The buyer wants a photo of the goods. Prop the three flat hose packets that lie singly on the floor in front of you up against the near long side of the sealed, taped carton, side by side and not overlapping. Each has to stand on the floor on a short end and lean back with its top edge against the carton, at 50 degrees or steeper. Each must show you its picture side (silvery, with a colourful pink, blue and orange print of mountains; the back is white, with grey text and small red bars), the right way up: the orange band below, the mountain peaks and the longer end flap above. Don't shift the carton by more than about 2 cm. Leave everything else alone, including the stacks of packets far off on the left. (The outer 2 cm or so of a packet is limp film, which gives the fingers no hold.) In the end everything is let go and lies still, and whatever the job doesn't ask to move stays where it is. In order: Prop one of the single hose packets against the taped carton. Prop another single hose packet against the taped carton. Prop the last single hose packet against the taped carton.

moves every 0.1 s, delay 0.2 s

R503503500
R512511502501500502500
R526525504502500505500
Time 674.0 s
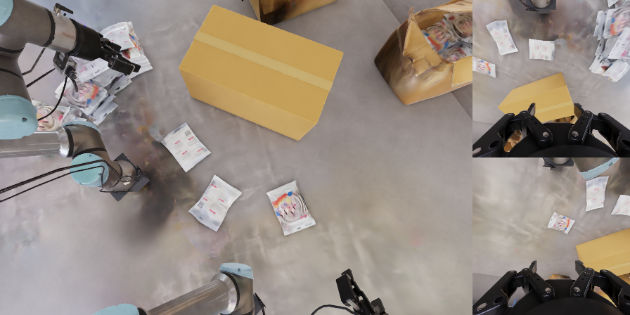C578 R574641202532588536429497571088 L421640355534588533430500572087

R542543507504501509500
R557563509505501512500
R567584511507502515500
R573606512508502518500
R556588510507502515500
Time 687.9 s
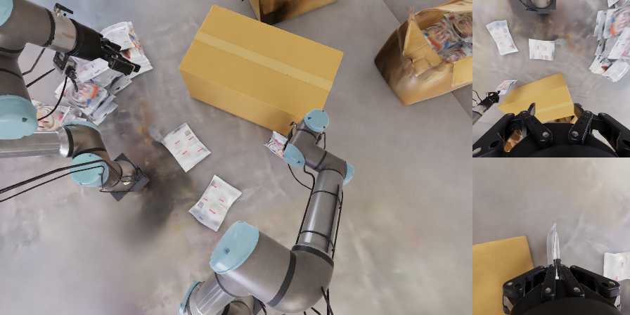C578 R556740316493600498446495416005 L421640355534588533430500572087

R490506511499493498495
R495503505499497499495
R498502502
R499502501
R499502500
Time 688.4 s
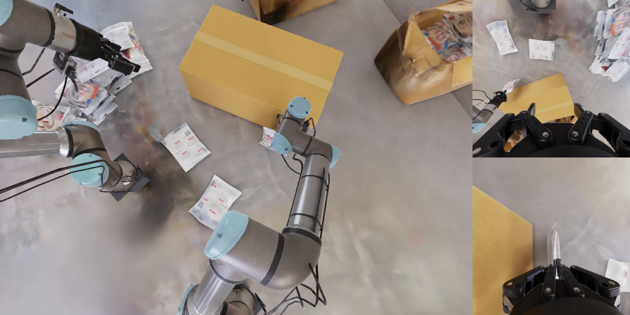C578 R550743324498600496460495409005 L421640355534588533430500572087

R499502499
R499502499
R500502499
R500501499
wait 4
R500501500506500498540
R501501501511500495540
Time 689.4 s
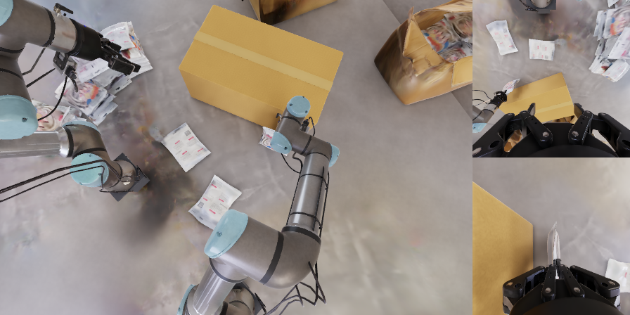C578 R550743324498600495460495408005 L421640355534588533430500572087

R503501505516500493540
R504500509520500492540
R506497513521500491540
R509490518522500491528
R509490516518501492515
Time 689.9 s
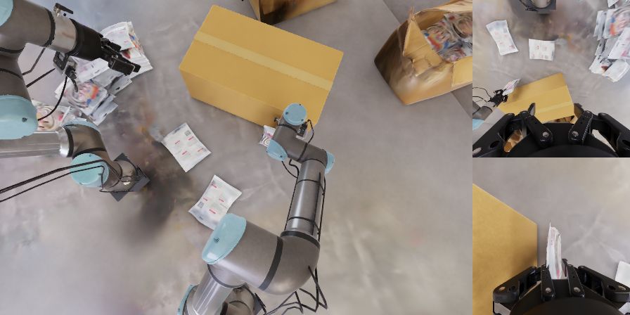C578 R550745326503600506461507408039 L421640355534588533430500572087

R509487516516501493515
R510486516515501494500
R509486514513501495500
R507483511511500496500
R506479507508500497500
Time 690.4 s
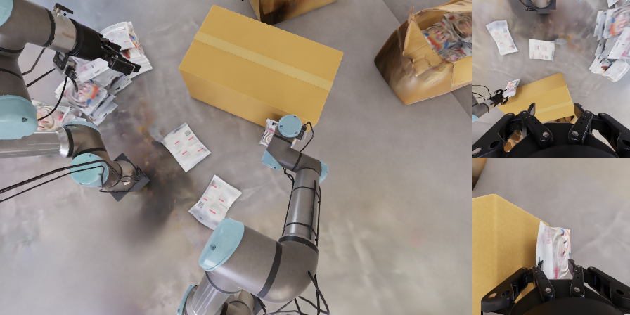C578 R552743331511596524462527411060 L421640355534588533430500572087

R504480504506500498500
R503478501504500498500
R502476498
R501475496
R500473495
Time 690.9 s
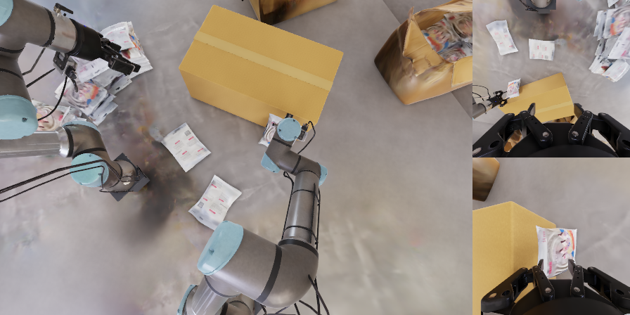C578 R553738333514594532463535414060 L421640355534588533430500572087

R500474494
R500480495
R501486496
R501491497
R501494497
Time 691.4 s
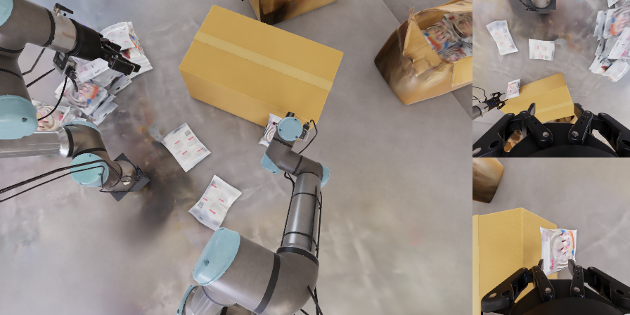C578 R553731332514593533464536414060 L421640355534588533430500572087

R502496498
R502498498
hold
hold
hold
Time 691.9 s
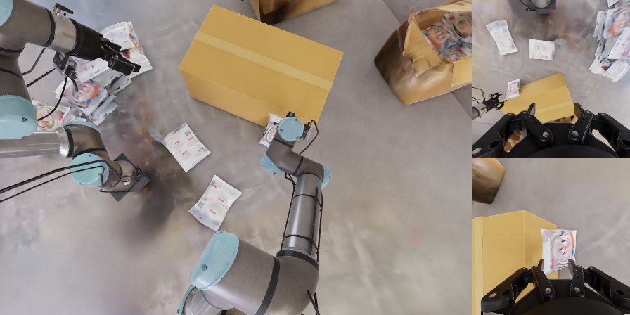C578 R553729332514593533463536414060 L421640355534588533430500572087

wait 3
R503494493
R512476472
R522455444
R527437418
R527433406
R520443415
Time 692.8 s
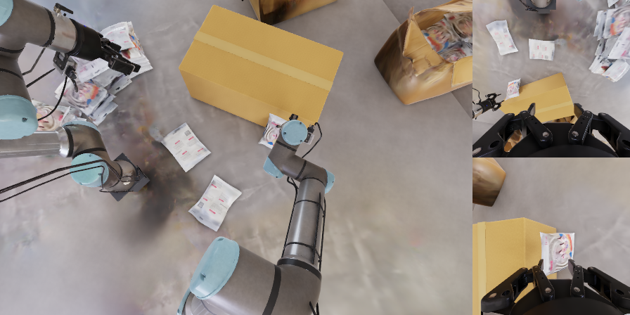C578 R556725326515593533463536414060 L421640355534588533430500572087

R512461438
R506477461
R502488479
R501494489
R500497496
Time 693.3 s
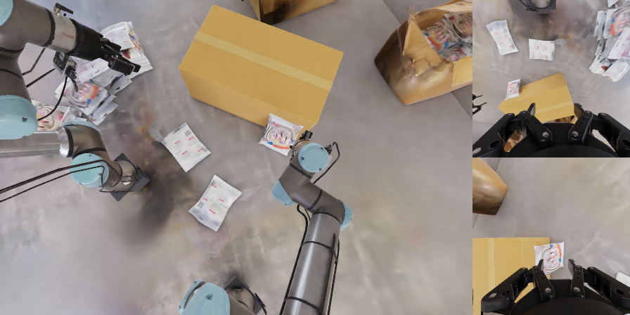C578 R562710304515593533463536414060 L421640355534588533430500572087

hold
R499501503
R499502504
R499502504
R500502504
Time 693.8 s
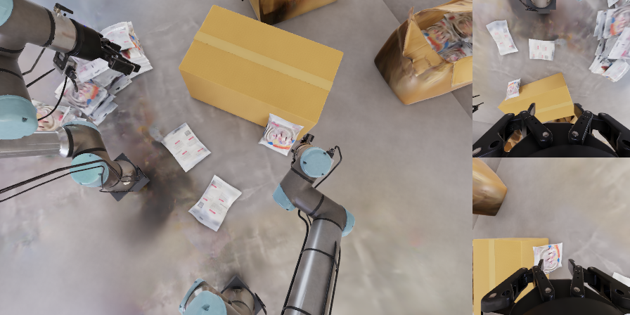C578 R562708301514593533463536414060 L421640355534588533430500572087

R500502503
hold
hold
hold
hold
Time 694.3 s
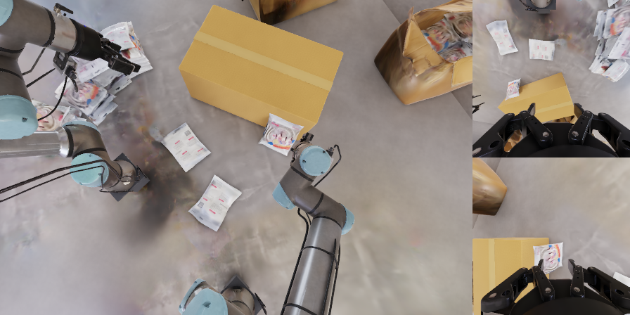C578 R562708302514593533463536414060 L421640355534588533430500572087

hold
L502504501
L508514504498501502500
L517531509495503504500
L527552515491505506500
L534576521487507508500
L538599526483508509500
L536622529479509509500
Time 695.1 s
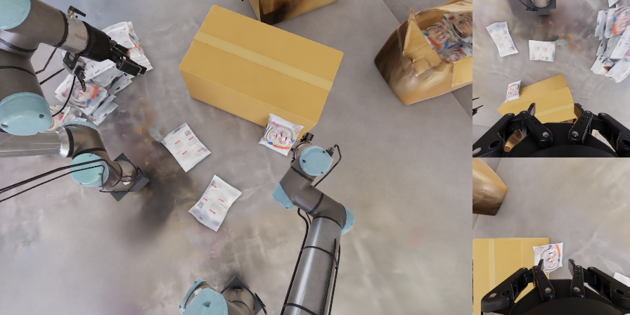C578 R562708302514593533463536414060 L424646356532590529432501573087

L527600523483507507500
L520615522480508506500
L511630519478508505500
L506606514482506503500
L498623511479506502500
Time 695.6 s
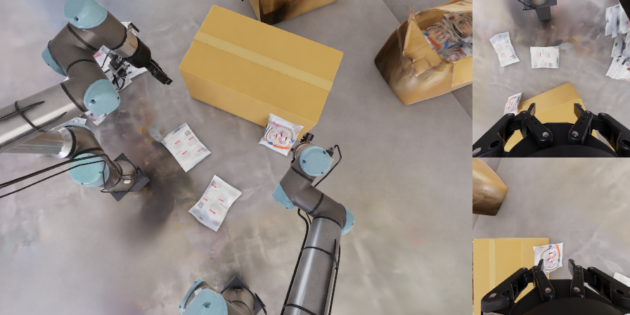C578 R562708302515593533463536414060 L434677364526596509438509578087

L488635505476506499500
L488609502480504499500
L479622495477504496500
L470627486475503494500
L474601486480502494500
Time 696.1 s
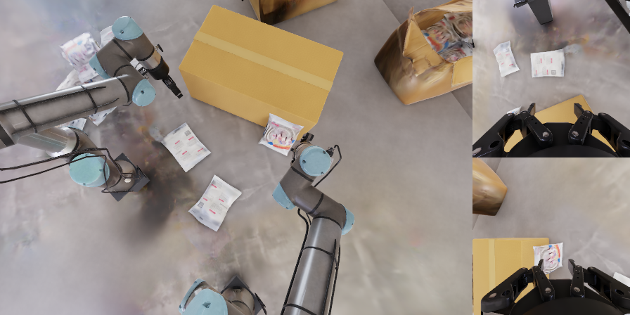C578 R562708302514593533463536414060 L434714367524596486442526578087

L466606477479501492500
L462604468479499490500
L457605459478498488500
L455600452478497486500
L457588449480496486500
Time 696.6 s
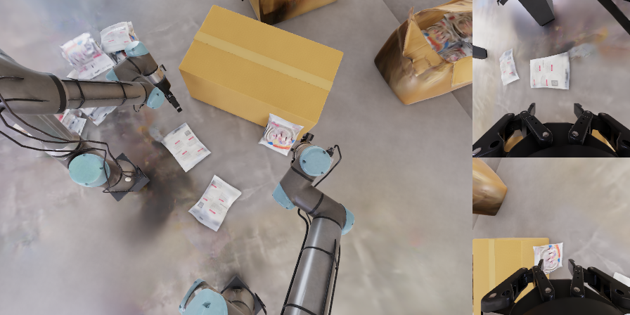C578 R562708302514593533463536414060 L425748362530589464446546571087

L463572451482495486500
L470555457486495488500
L478538467490496491500
L486523478494497494500
L492513487496499496500
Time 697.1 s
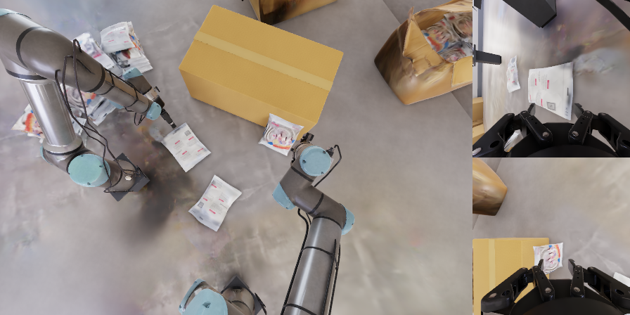C578 R562708302514593533463536414060 L413773348543575449452566557087

L496506493
L498503497
L499501498
hold
hold
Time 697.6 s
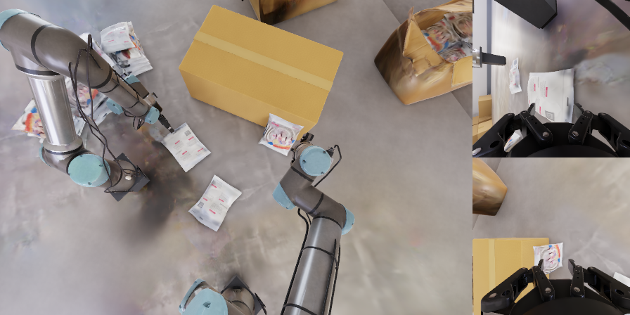C578 R562708302514593533463536414060 L411777344546571447454571554087

hold
hold
hold
L498505503498500498472
L496510506495500496472
L494514508492500494472
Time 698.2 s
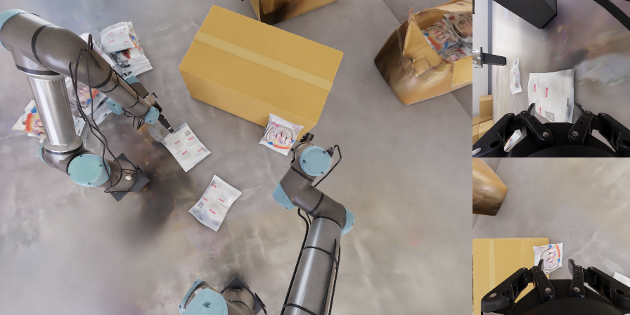C578 R562708302514593533463536414060 L411777344547570446454571553087

L493516510491501492490
L496516506490501492483
L499515502490501492500
L502511498493500494500
L505508495495500496500
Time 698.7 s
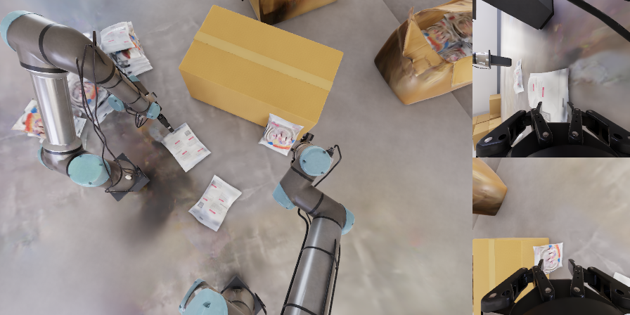C578 R562708302514593533463536414060 L409781346550563441459578548059

L507504492497500497500
L509502490
L510501488
L511501487
L510500488
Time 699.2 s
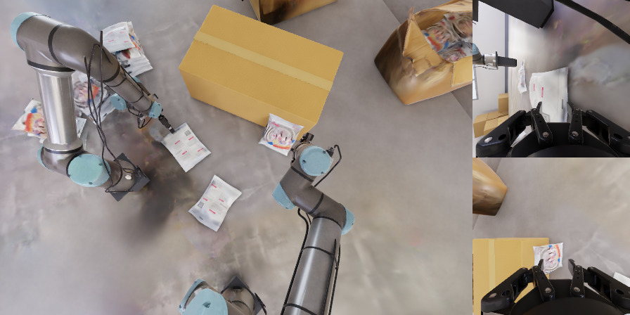C578 R562708302514593533463536414060 L411783345553557438463582544059

L509500489
L507499491498500499500
L505497493497500498500
L504493495492500493500
L503488496488500490500
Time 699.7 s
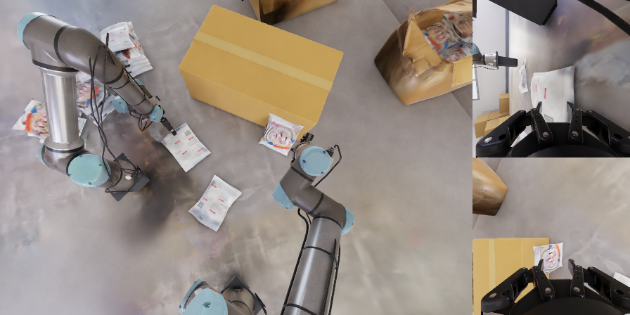C578 R562708302514593533463536414060 L413783342554557437463582543059

L502483498486500488500
L501479498485500487500
L501476499485500488500
L501478499488500489500
L502477498487500489500
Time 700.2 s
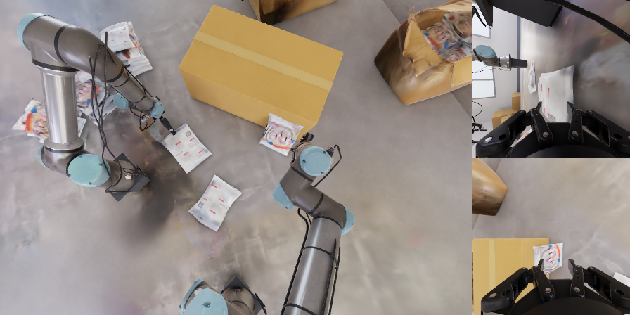C578 R562708302514593533463536414060 L414780340558544431472590533059

L503477498486499488500
L503478497487499489500
L506483494490499492500
L508489491493500495500
L510494489496500497500
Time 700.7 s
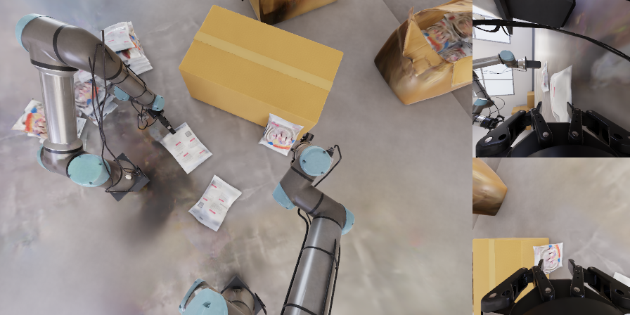C578 R562708302514593533463536414060 L415773340562526426483596520059

L511497487
L511498487
L510499487
L509499488
L509500489
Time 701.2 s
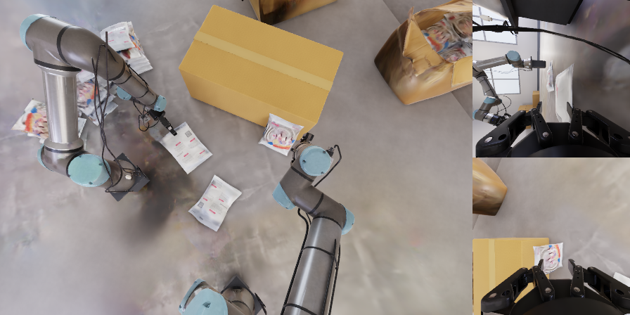C578 R562708302514593533463536414060 L417771337564521426487598516059

L508500490
L507500491
L507499492
L506499493
L505499493
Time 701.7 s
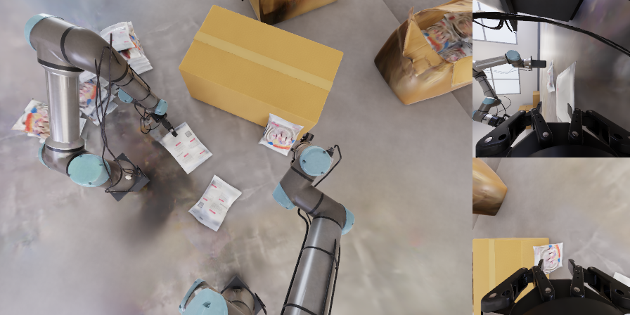C578 R562708302514593533463536414060 L420771334564520426487598516059

L504499495
L505498494
L505497494
L506494493501500501500
L506491493502500501500
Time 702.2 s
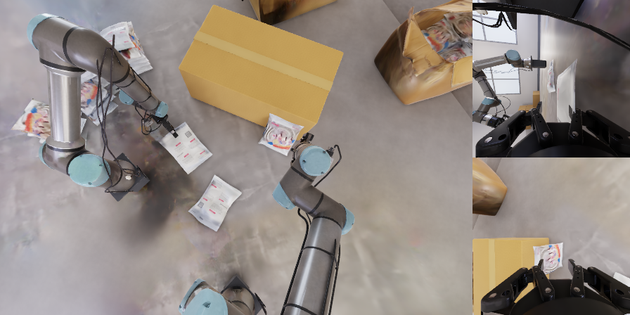C578 R562708302514593533463536414060 L421771332564520426487598515059

L505492494
L504494496
L502496498
L502498499
hold
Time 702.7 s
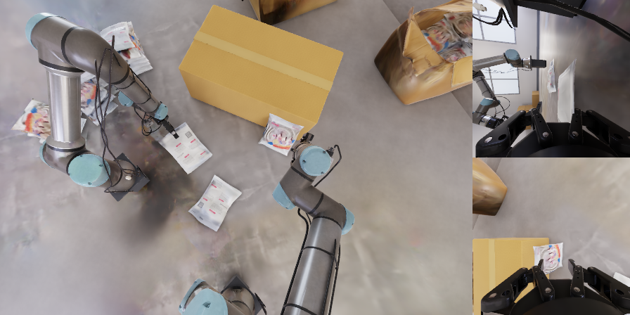C578 R562708302514593533463536414060 L423769330564522426486598517059

hold
hold
hold
hold
hold
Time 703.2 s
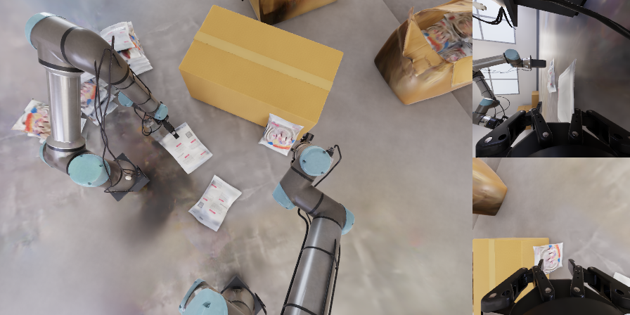C578 R562708302514593533463536414060 L423768330563522426486597517059

hold
L499499501502500502460
L498499501504500504460
L497499502506500505460
L497499502507500506490
L497499503508500507460
L497498503508500507466
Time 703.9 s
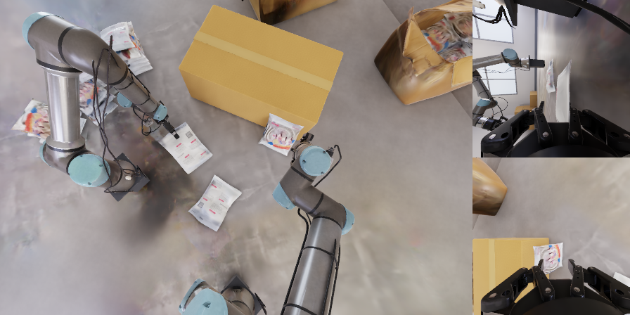C578 R562708302514593533463536414060 L423768330563526427483597520041

L498499503507500506480
L498499502505500504480
L499500501503500502486
L499500501501500501493
L499500500500500501494
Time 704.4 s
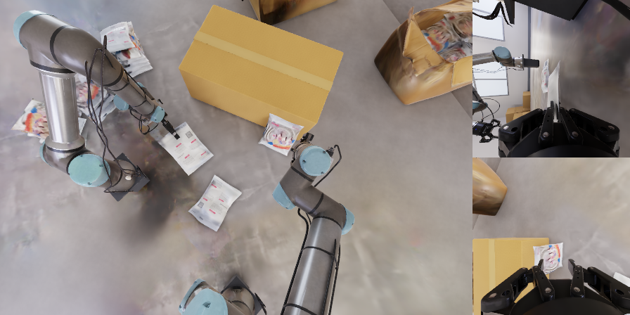C578 R562708302514593533463536414060 L422768331561535429477594527006

L499500500500500500494
hold
L500499500500501501494
L501496500500501503494
L502492501500502506494
L504486502500504510494
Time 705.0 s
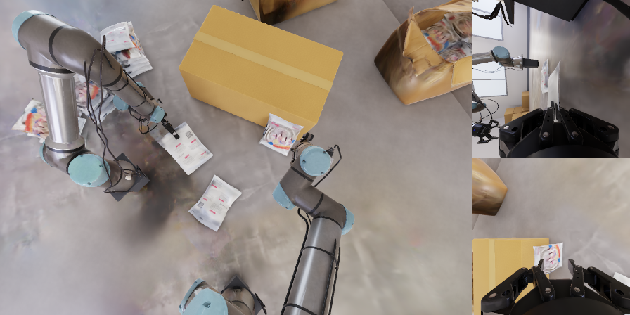C578 R562708302514593533463536414060 L422768331561536429477593527005

L506479503501505515494
L507473503502505519494
L509467504504505523494
L509462505505504526494
L509457505507503529494
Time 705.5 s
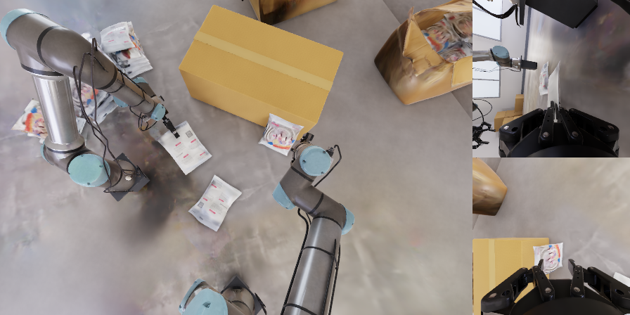C578 R562708302514593533463536414060 L423763332553543427467590529005

L508452505509501531494
L508448505512498532494
L507444506514495532494
L506442506517492531494
L505440506519490530494
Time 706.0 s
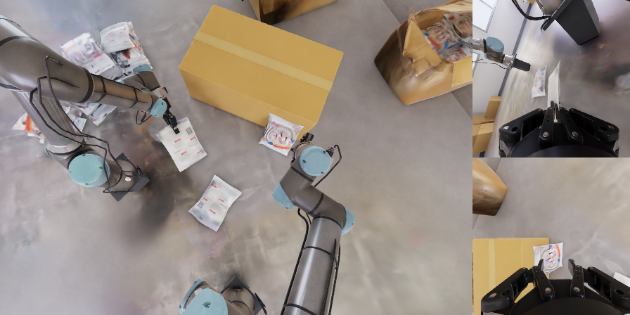C578 R562708302514593533463536414060 L426750333535562430443573536005

L503439506520487527494
L502438506521485525494
L501439505522483521494
L500441505521481518494
L499444505521481514494
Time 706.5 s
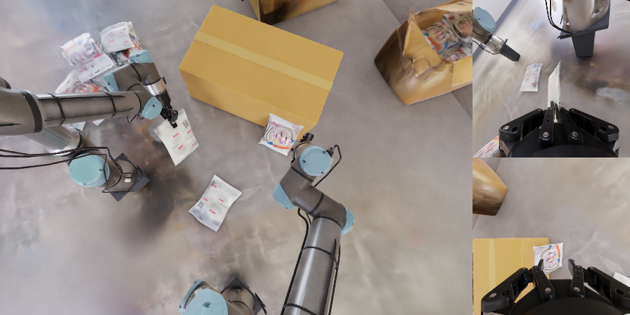C578 R562708302514593533463536414060 L427732335519582447420544540005

L497448504519481511494
L497454504517482508494
L497460503515484506494
L497468502512487504494
L498477502508491502494
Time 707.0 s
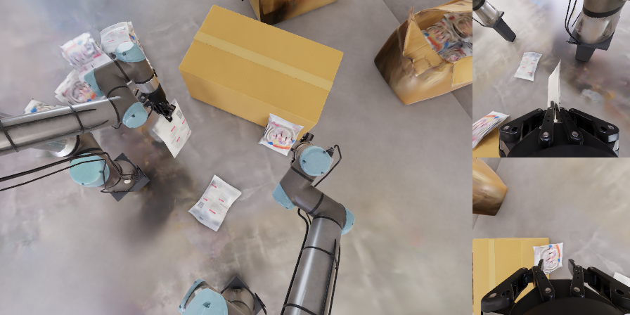C578 R562708302514593533463536414060 L426714337514595470407523530005

L499485501505494501494
L499492500503497500494
L500496500
hold
hold
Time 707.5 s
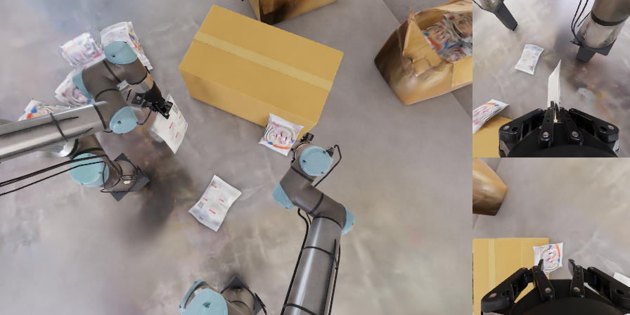C578 R562708302514593533463536414060 L426709337514597478405519524005

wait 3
L501501501500499501494
L503502503499496502494
L505505507499492503494
L510508511499487505494
L513511516500481506494
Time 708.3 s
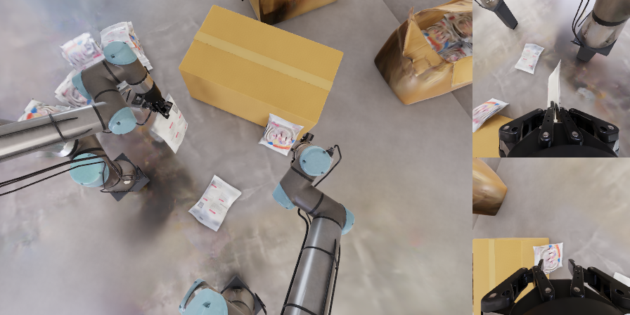C578 R562708302514593533463536414060 L426709337514597479404518522005

L517515520500476508494
L520519524500471509494
L523523527501467510494
L526526530501463511494
L528530531502460512494
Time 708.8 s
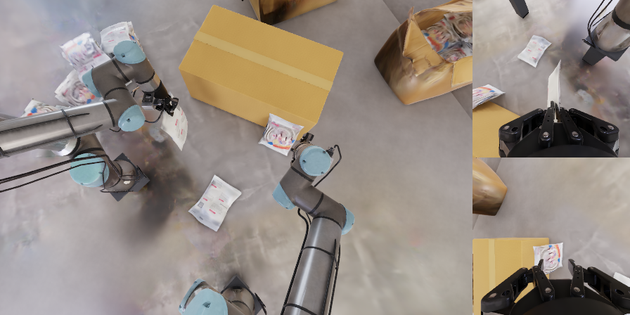C578 R562708302514593533463536414060 L430712342511597481401512502005

L529533533502458512494
L529536533502456512494
L529538533503456511494
L528539532503456510494
L527540531504457510494
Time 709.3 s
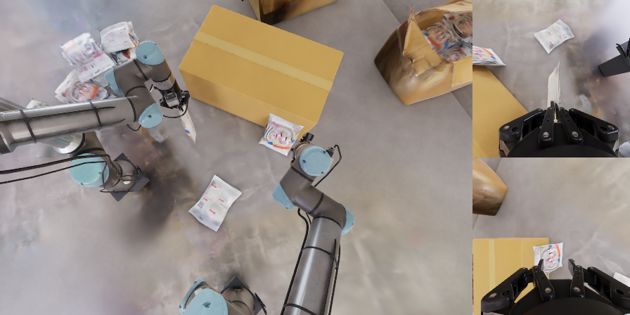C578 R562708302514593533463536414060 L438722352506599486408500462005

L525540529504458509494
L523539527504460508494
L520537524504463507494
L518534521504467506494
L515530518504472505494
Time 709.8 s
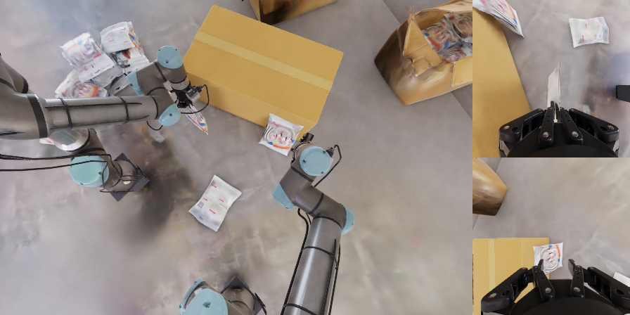C578 R562708302514593533463536414060 L446733360501600491433494426005

L512524515503478504494
L509518511503484503494
L506511507502490502494
L503506504501494501494
L502503502501497500494
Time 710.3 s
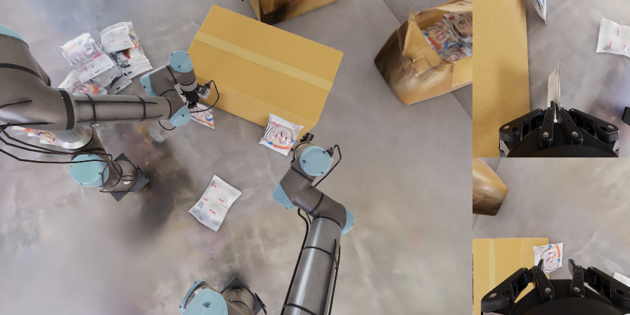C578 R562708302514593533463536414060 L450742366498600495457494410005

L501501501
hold
hold
hold
hold
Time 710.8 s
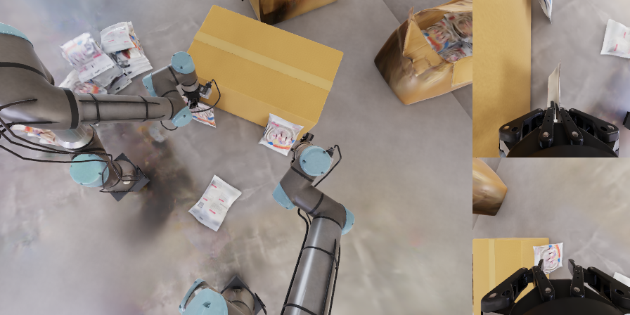C578 R562708302514593533463536414060 L451743366498600496460495408005

L502500505505500498540
L504500511510500496540
L506500515516500493540
L508499518519500491540
L509497520521500491540
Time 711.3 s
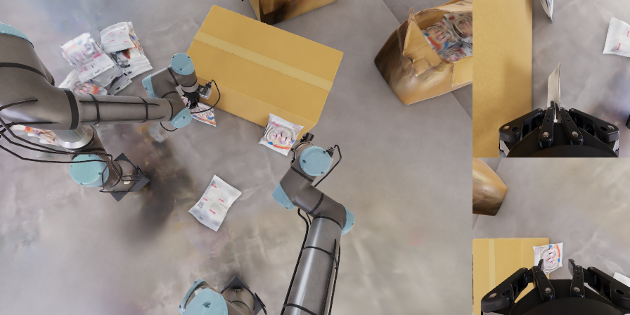C578 R562708302514593533463536414060 L451743367499600499460499408009

L509494521522500490530
L508494517517500492515
L507491517516500493514
L507489517515500494509
L507489515512500495500
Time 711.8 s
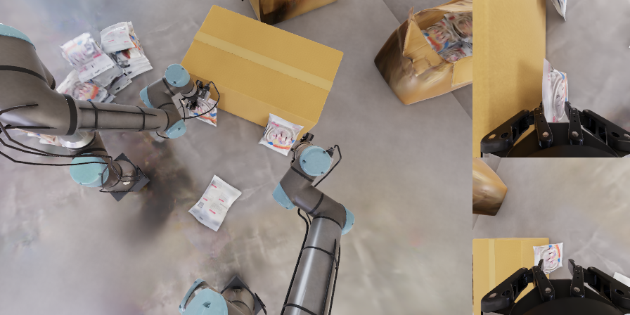C578 R562708302514593533463536414060 L453743373508598519461521410053

L505485512510500496500
L504482508507500497500
L503482505505500497500
L501480501503500498500
L500479499
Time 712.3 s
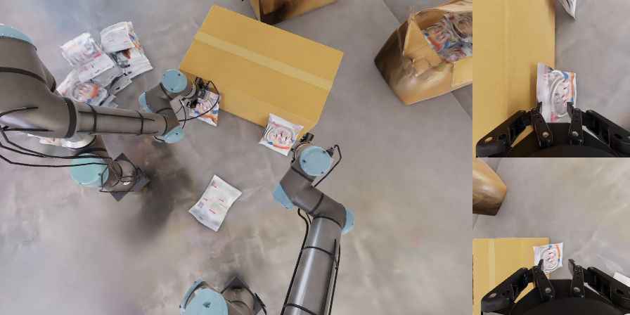C578 R562708302514593533463536414060 L455739377513594531462533414059

L499478497
L498477495
L498477495
L498482496
L499487498
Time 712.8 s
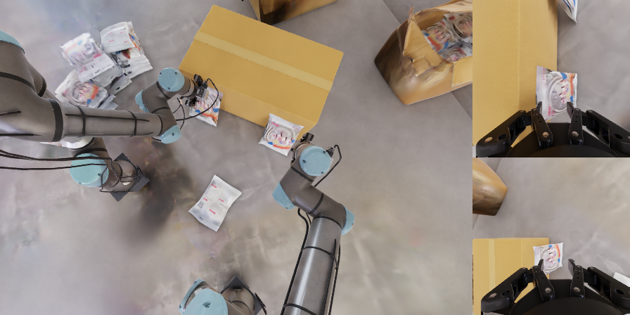C578 R562708302514593533463536414060 L455733377514593533463536414059

L500492499
L500495500
L501497500
L501498500
hold
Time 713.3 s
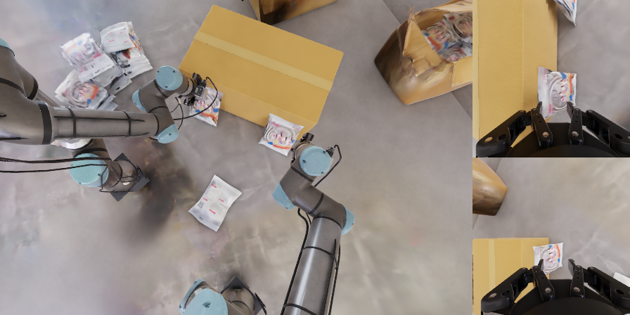C578 R562708302514593533463536414060 L454730376514593533463536414059

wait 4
L502502498500501501500
L508505491500505503500
L517510479501512506500
L527517464501520509500
L537524448502528513500
